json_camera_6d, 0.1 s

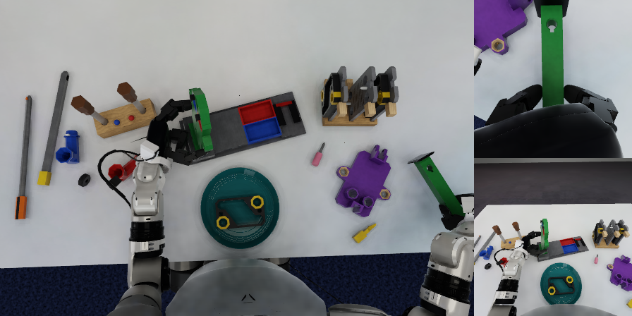R 462 103 641, -19 -16 97, 88 -46 9, 27, tips -12 65 124, -13 100 122, -48 41 56. L -78 -67 623, 96 -26 7, -27 -95 18, 89, tips 18 26 124, 17 130 132, 47 35 55. Camera 692, 1 -20 -98
{"right": {"position": [0.462, 0.103, 0.641], "rotation": [-0.427, -0.875, -0.230, 0.885, -0.457, 0.095], "gripper": 0.027, "thumb": [-0.012, 0.065, 0.124], "index": [-0.013, 0.100, 0.122], "middle": [-0.048, 0.041, 0.056]}, "left": {"position": [-0.078, -0.067, 0.623], "rotation": [-0.020, 0.188, 0.982, -0.271, -0.946, 0.176], "gripper": 0.089, "thumb": [0.018, 0.026, 0.124], "index": [0.017, 0.130, 0.132], "middle": [0.047, 0.035, 0.055]}}

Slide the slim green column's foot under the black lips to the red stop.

{"right": {"position": [0.462, 0.103, 0.640], "rotation": [-0.424, -0.875, -0.233, 0.885, -0.455, 0.096], "gripper": 0.013, "thumb": [-0.012, 0.065, 0.124], "index": [-0.013, 0.100, 0.122], "middle": [-0.048, 0.041, 0.056]}, "left": {"position": [-0.094, -0.062, 0.621], "rotation": [-0.044, 0.190, 0.981, -0.277, -0.945, 0.171], "gripper": 0.094, "thumb": [0.018, 0.027, 0.124], "index": [0.017, 0.129, 0.132], "middle": [0.047, 0.035, 0.055]}}
